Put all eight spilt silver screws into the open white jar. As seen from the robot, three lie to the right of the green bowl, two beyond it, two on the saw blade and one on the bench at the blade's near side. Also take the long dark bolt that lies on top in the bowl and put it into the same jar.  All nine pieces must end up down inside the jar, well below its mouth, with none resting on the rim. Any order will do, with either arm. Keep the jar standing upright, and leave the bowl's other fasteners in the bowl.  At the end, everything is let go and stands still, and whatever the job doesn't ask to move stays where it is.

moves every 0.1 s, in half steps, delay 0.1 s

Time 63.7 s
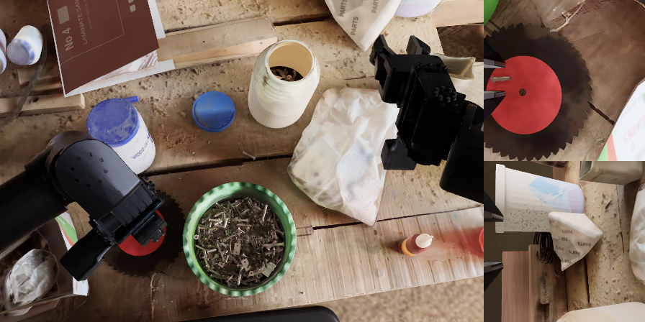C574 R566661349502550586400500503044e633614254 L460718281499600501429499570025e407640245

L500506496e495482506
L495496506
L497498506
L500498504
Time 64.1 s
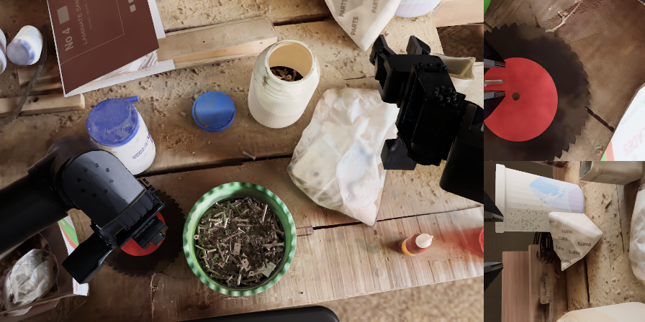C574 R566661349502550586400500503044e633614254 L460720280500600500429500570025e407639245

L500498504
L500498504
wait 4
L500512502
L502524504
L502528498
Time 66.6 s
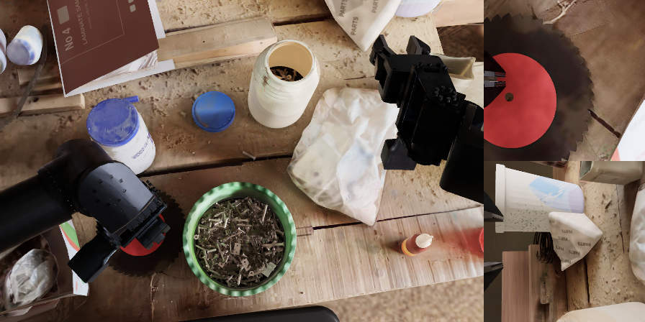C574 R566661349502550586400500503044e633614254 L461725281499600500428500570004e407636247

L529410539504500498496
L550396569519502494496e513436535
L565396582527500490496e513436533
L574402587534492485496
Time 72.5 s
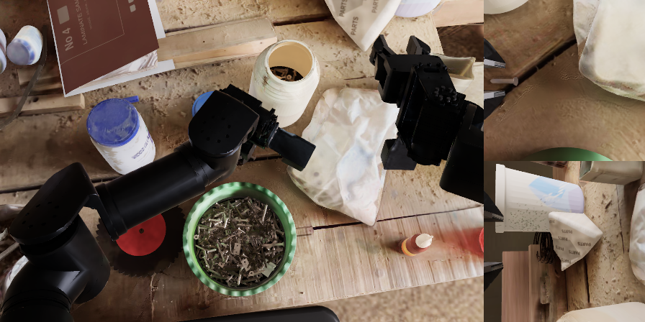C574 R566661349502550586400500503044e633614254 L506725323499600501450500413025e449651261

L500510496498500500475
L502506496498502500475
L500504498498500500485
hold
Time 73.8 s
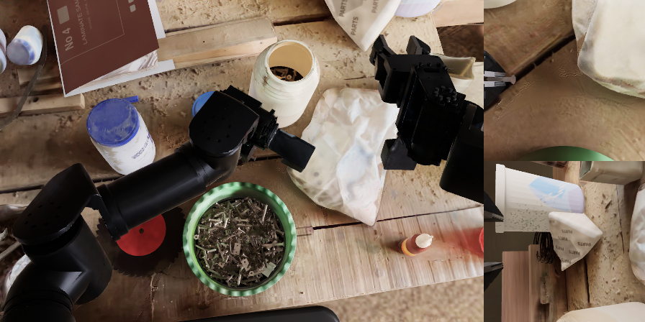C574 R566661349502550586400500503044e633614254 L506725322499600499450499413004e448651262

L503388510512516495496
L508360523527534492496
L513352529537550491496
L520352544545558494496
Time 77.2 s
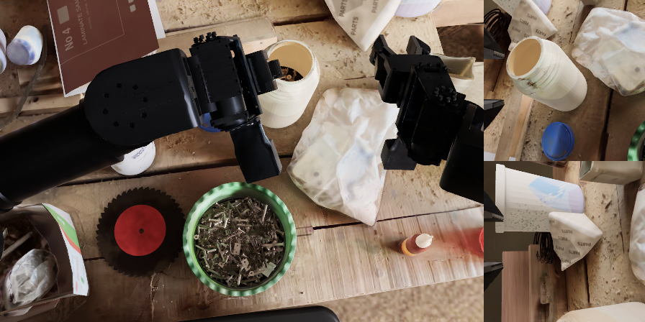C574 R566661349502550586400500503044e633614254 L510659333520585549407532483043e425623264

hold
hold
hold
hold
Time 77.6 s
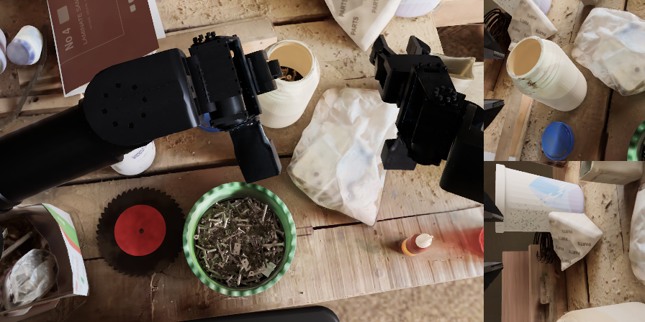C574 R566661349502550586400500503044e633614254 L510659333520585549407532482043e424623264

hold
hold
hold
hold
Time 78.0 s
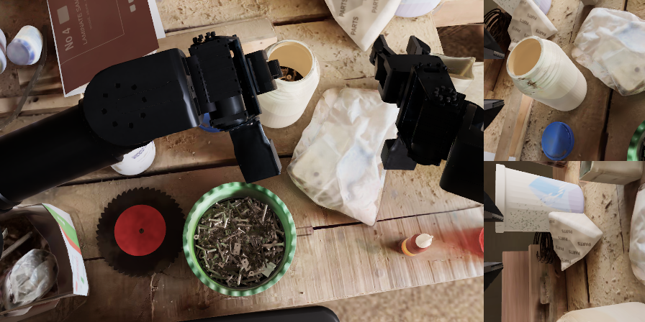C574 R566661349502550586400500503044e633614254 L510659333520585549407532482043e424623264

hold
hold
hold
hold
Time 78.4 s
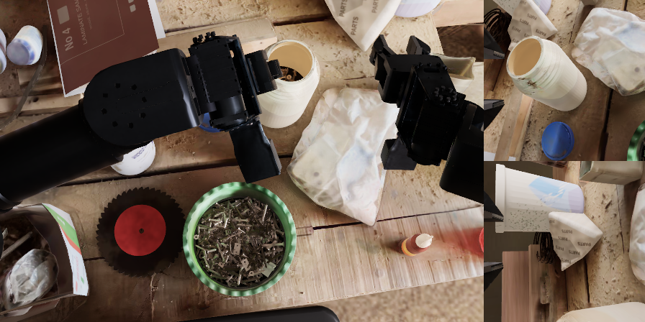C574 R566661349502550586400500503044e633614254 L510659333520585549407532482043e424623264

done
